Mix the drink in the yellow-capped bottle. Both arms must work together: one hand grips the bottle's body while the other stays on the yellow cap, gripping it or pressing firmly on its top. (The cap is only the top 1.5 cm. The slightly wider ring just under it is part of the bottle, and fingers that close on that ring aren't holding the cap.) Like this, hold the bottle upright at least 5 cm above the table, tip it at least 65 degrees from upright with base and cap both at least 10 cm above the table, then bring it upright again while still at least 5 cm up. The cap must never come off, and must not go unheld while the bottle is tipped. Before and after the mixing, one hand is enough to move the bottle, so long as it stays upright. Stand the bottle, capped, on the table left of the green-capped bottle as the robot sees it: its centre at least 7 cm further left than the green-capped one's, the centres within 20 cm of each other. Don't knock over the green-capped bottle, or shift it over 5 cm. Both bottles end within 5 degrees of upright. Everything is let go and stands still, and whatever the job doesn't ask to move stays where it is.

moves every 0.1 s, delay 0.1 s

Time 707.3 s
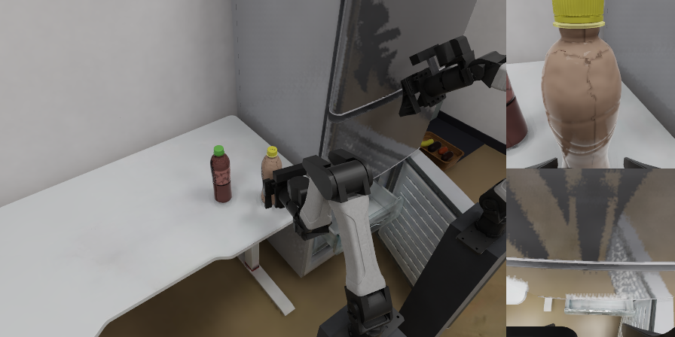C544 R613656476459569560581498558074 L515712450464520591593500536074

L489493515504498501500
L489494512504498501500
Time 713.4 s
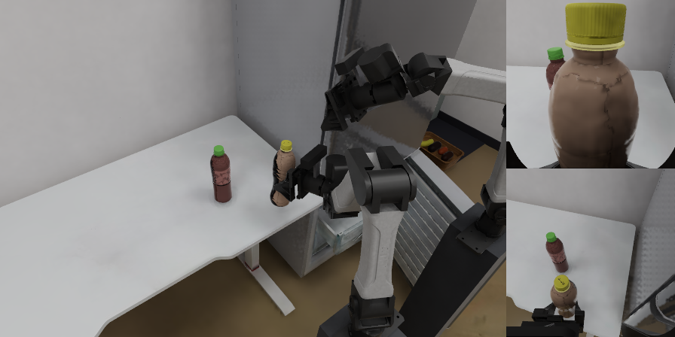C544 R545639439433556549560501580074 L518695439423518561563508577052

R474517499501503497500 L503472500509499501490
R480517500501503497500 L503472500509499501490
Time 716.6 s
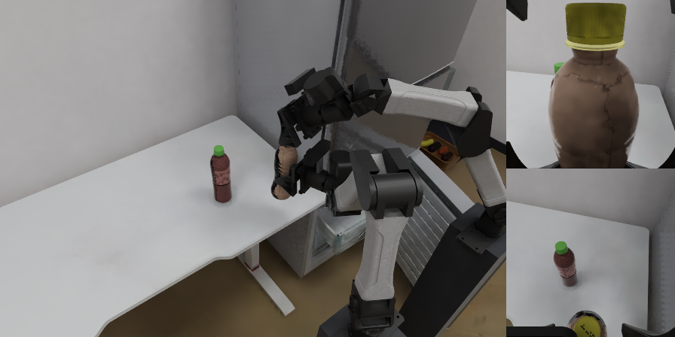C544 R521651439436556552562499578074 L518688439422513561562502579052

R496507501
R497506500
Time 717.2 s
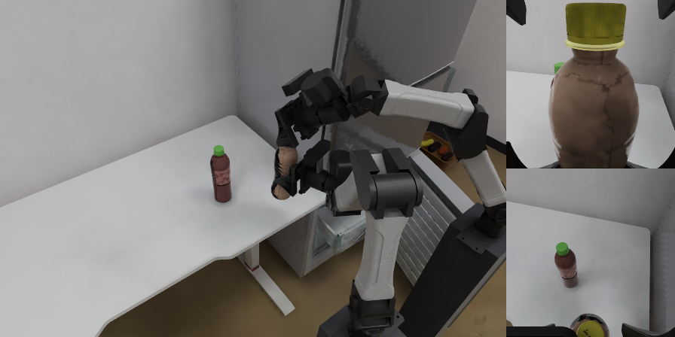C544 R520651439435556552562499578074 L518688439422513561562502579052

R499507501
R499507500
R499507500
R499507500
R499507501
R499507501
R499506500
R499506500
R499506501
R499505501
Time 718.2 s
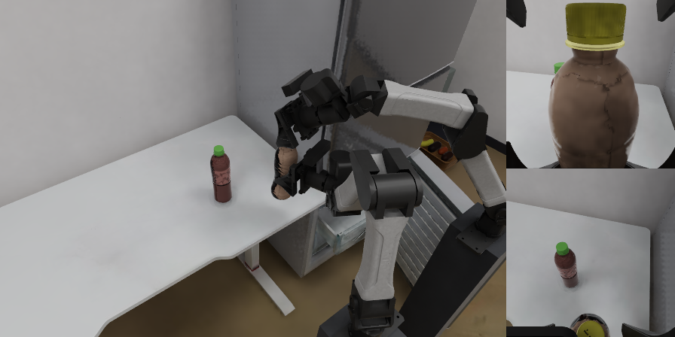C544 R519652439436556552562499578074 L518688439422513561562502579052

R499505501
R499505501
R499505500500500499460
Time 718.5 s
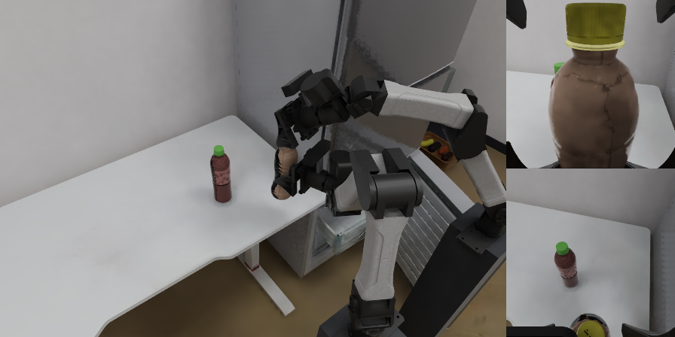C544 R519652439436556552562499578074 L518688439422513561562502579052

R499504500500500499460
R500505500500500499460
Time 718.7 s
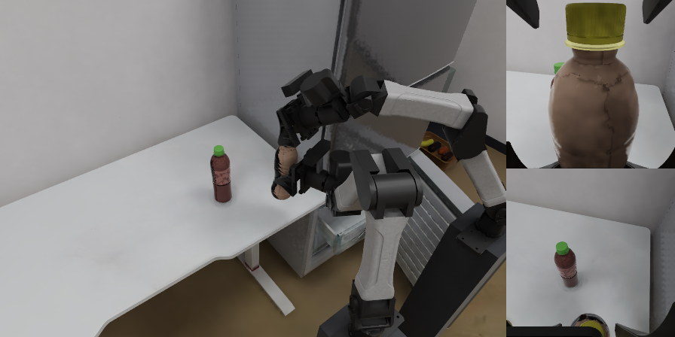C544 R519652439436556552562499578048 L518688439422513561562502579052

R499504500500500499463
R499505499499499499473
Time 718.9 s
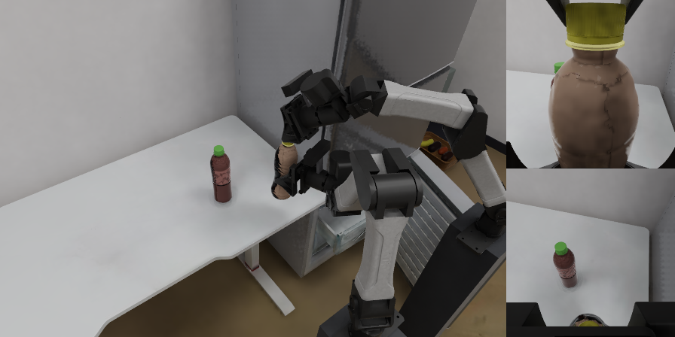C544 R520652439436556552563499578027 L518688439422513561562502579052

R499504500499499500475
R499504500499499499475
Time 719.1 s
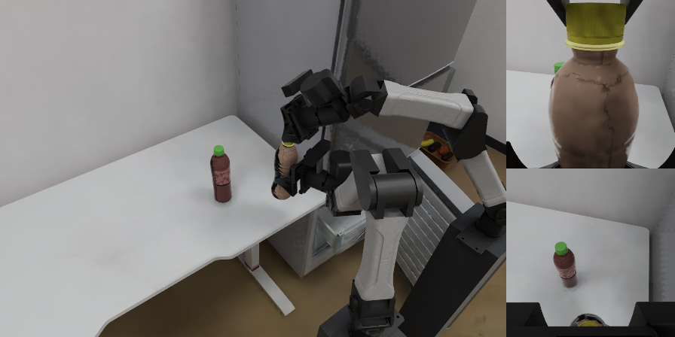C544 R520652439436556552563499578026 L518688439422513561562502579052

R499505500499499499475
R499504500
R499505500
R499505500
R499505500
R499504500
R499505500
R499504500
R499505500
R499504500
R499505500
R499505500
R499505500
R499505500
R496504499496499502490 L494500496497500502490
R493504498494499504490 L488499491494500505490
R488503496488499509490 L478497483489501509490
R484503494483498512490 L470497477484501513490
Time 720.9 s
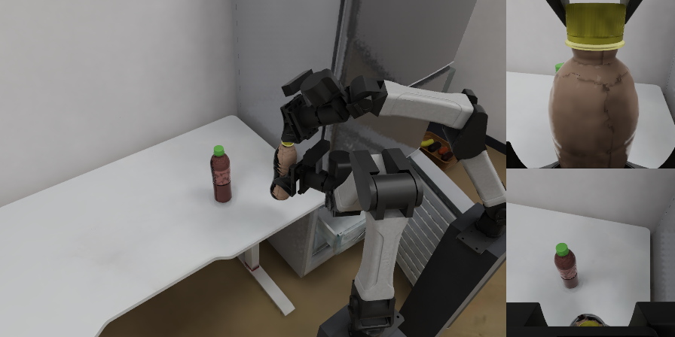C544 R519651439435556552563501578026 L517688438421513561561505579052

R483504494479499514490 L466495473480501516490
R484505495476499515490 L466493473478502517490
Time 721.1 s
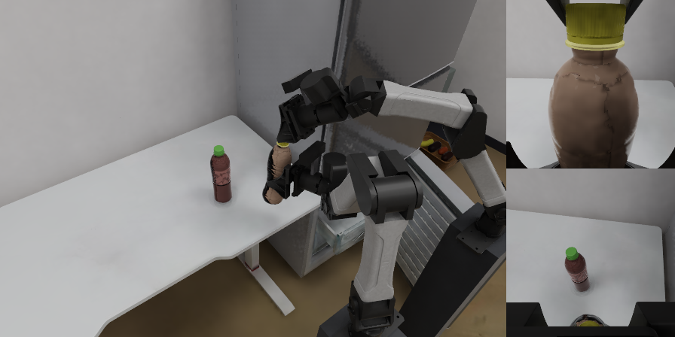C544 R515651437430554547561512578026 L511687434420512559560515578052

R484503495476499516490 L465489473478502518490
R486501495475499516490 L466484474478503518490
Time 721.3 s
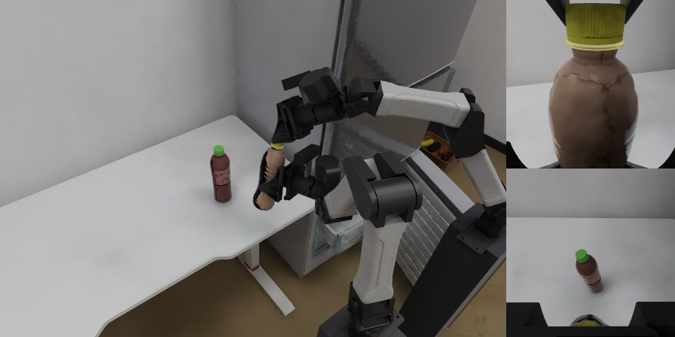C544 R510653436424552539559529576026 L503687427418514556557533575052

R489497497475500516490 L467478476479503519490
R491494498476500516490 L468473479479504519490
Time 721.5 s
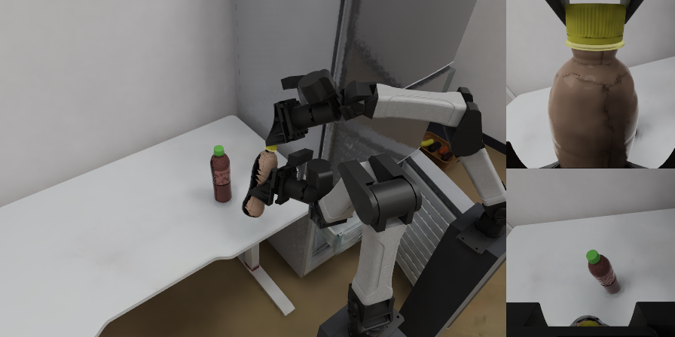C544 R508653435420550534556540573026 L498686423417514554554543572052

R491493498476500516490 L469471481479505519490
R491494498476501515490 L470470482479505518490
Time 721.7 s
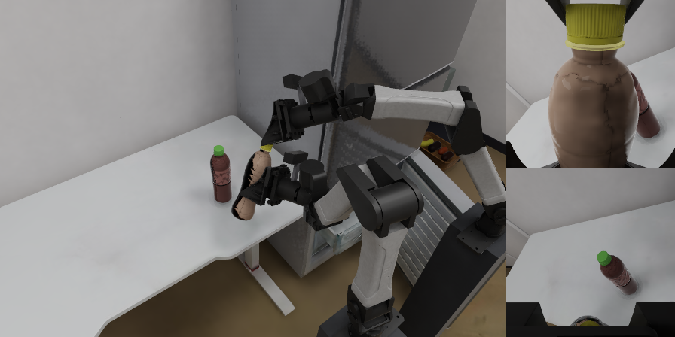C544 R504652434416546528551553567026 L492682418416513553550556566052

R492495498476500514490 L472469483480505518490
R492496499476500515490 L472468485480505518490
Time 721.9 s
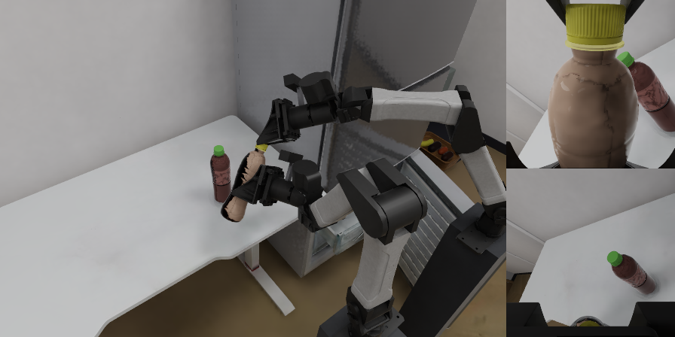C544 R501652433412541523546565560026 L487678414415512552545568558052

R491496500476500515490 L473466488479505518490
R492497501476500514490 L474465490479506518490
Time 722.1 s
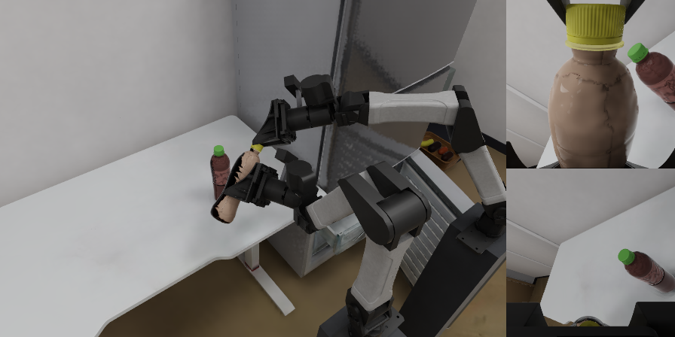C544 R499651431408535518540576552026 L482674409414510551539577550052

R491495503476501515490 L474462494479506518490
R488495504475501515490 L472460496478506519490
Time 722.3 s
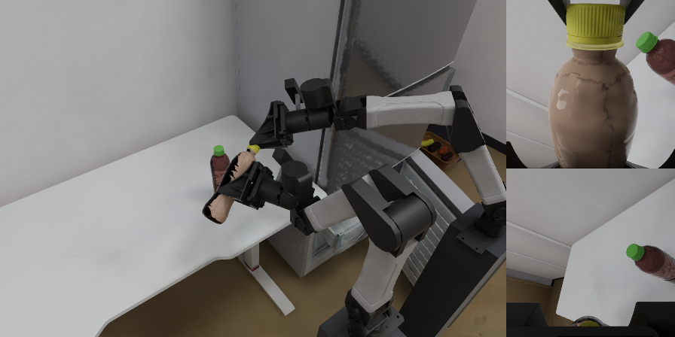C544 R496650430406529515533584543026 L478669406414509551533585541052

R488499505476501514490 L475463498478505518490
R489502506477501512490 L477467500479505516490
